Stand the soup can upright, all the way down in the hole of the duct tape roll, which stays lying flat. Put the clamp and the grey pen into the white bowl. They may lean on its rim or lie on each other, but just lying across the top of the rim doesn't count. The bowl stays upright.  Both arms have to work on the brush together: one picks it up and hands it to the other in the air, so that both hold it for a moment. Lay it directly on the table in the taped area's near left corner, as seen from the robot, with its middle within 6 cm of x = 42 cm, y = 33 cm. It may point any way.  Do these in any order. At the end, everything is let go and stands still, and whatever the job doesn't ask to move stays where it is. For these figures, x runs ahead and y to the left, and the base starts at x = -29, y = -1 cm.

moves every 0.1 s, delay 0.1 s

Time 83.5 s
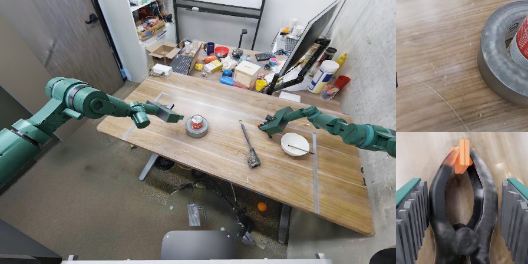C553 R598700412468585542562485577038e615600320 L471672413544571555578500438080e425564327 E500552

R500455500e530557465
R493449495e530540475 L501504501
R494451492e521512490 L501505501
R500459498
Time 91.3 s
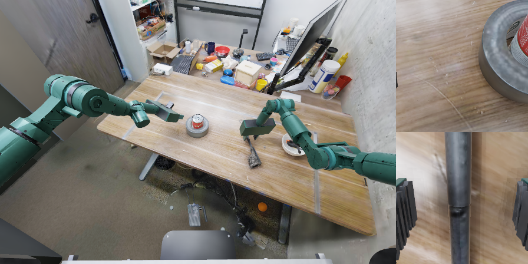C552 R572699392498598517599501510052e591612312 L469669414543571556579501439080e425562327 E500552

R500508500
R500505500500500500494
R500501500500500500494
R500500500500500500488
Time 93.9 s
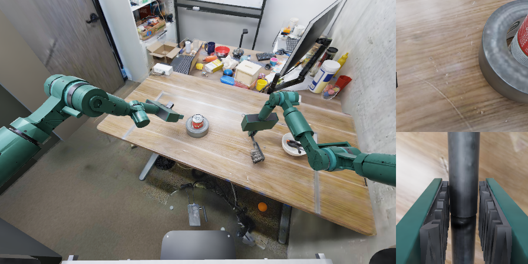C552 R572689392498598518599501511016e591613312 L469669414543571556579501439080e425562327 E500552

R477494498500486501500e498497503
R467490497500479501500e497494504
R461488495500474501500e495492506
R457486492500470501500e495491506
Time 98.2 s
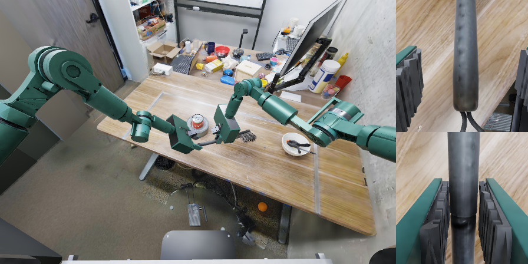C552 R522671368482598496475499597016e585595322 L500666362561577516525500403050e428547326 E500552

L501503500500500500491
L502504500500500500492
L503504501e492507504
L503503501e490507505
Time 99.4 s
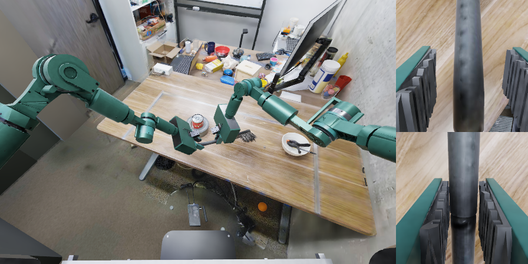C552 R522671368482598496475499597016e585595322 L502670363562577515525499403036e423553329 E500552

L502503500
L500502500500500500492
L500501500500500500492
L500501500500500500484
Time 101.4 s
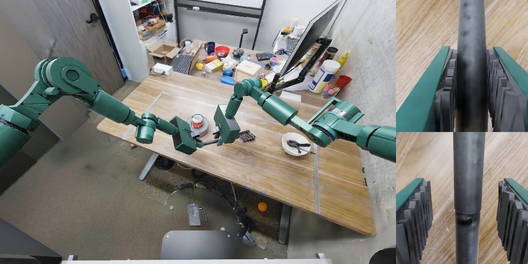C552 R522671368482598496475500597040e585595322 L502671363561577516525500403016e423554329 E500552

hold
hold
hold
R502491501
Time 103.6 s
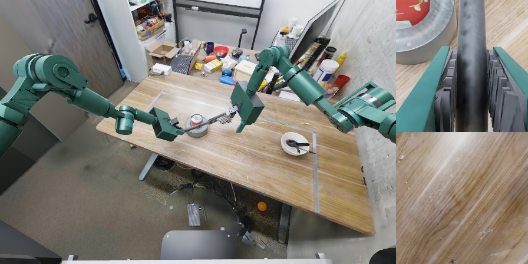C552 R539645372483598496475500597079e599587328 L479670383560576527539502408016e411554332 E500552

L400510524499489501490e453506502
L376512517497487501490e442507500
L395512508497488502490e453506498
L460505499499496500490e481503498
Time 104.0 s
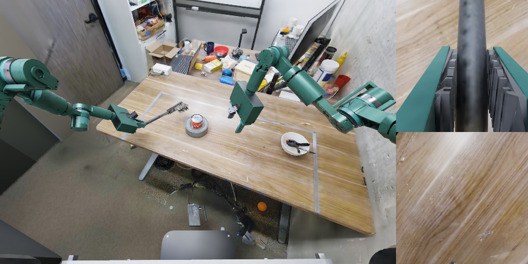C552 R538645372482598496474500597079e599587328 L421675398551577538560500420016e386556334 E500552

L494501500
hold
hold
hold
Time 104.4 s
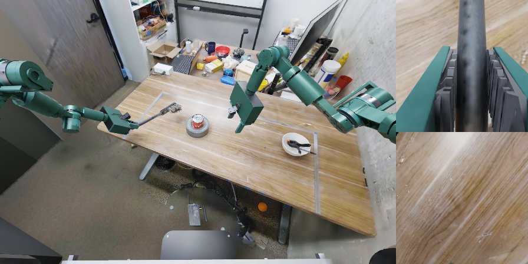C552 R538645372482598496475500597079e599587328 L416676397551577539561500420016e382557334 E500552

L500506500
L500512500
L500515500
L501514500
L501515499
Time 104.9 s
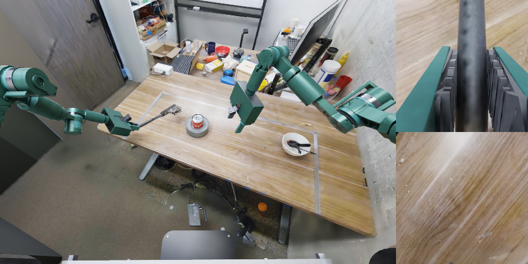C552 R538645372482598496475500597079e599587328 L416680398551577539561500420016e382562333 E500552

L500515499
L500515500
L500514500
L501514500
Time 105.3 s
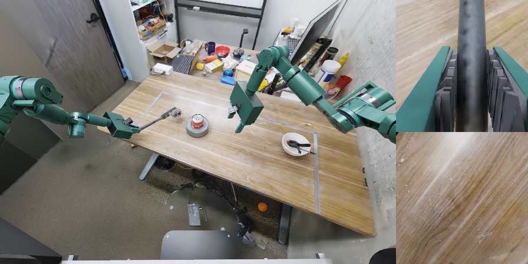C552 R538645372482598496475500597079e599587328 L416685398551577539561500420016e382567333 E500552

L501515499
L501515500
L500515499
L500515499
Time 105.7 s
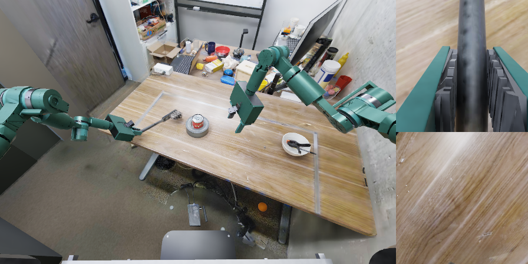C552 R538645372482598496475500597079e599587328 L416692398551577539561500421016e383574332 E500552

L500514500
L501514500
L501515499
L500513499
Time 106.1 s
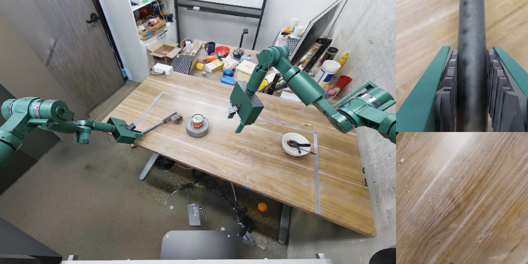C552 R538645372482598496475500597079e599587328 L417697398551577539561500421016e384581330 E500552

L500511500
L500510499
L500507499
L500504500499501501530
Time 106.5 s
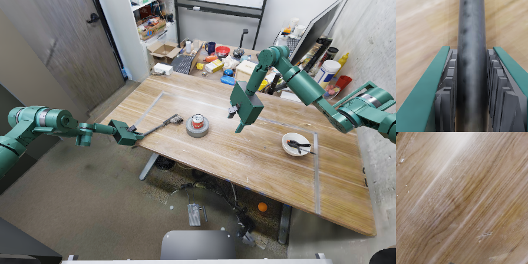C552 R538645372482598496474500597079e599587328 L417701398551576539560500420016e384586328 E500552

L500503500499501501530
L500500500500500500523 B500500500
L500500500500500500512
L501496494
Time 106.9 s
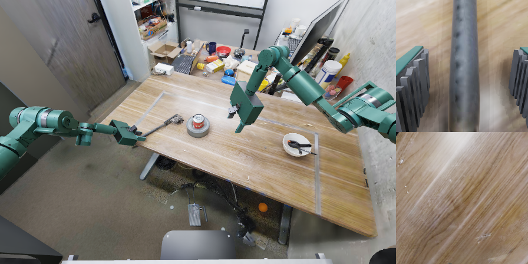C552 R538645372482598496475500597079e599587328 L418701397552577537560497420044e384586328 E500552

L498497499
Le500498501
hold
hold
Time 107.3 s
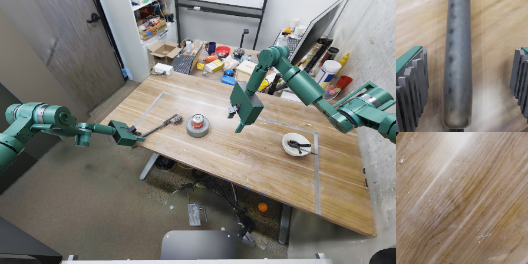C552 R538645372482598496475500597079e599587328 L417700396552577537560497420045e384583329 E500552

hold
L501491500
L501481500
L501470501500500500515
L500461502500500500515
L501463502500500500527
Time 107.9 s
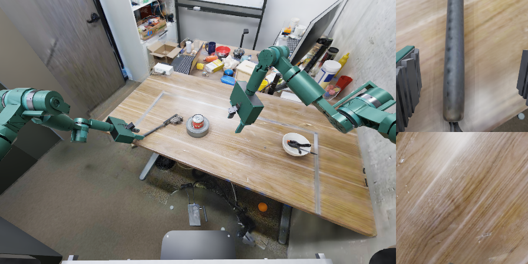C552 R538645372482598496474500597079e599587328 L418693395552577536560497420053e383574332 E500552

L500467502501500500520
L500482501501500500512
L500495502
hold
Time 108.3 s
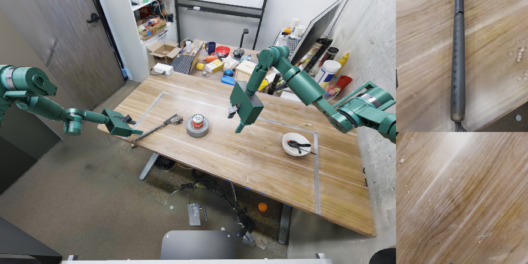C552 R538645372482598496474500597079e599587328 L418679396552577537560498420080e382560334 E500552

hold
hold
hold
hold
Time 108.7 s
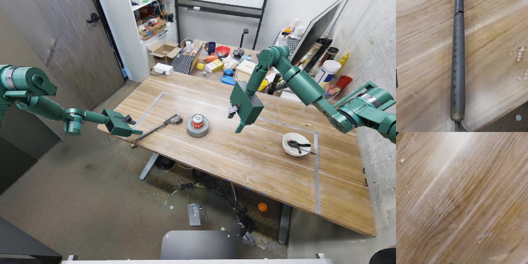C552 R538645372482598496474500597079e599587328 L418679396552577537560498420080e382560334 E500552

hold
hold
hold
hold
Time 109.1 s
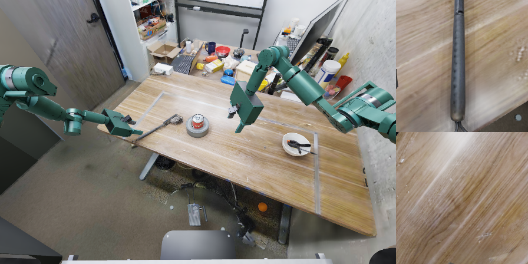C552 R538645372482598496474500597079e599587328 L418679396552577537560498420080e382560334 E500552

hold
hold
hold
hold
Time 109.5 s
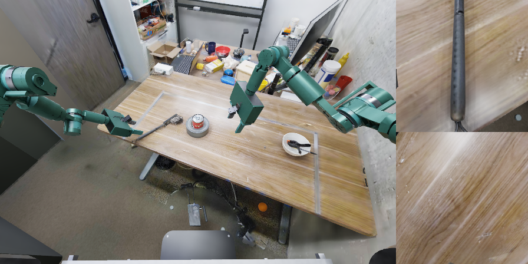C552 R538645372482598496474500597079e599587328 L418679396552577537560498420080e382560334 E500552

done
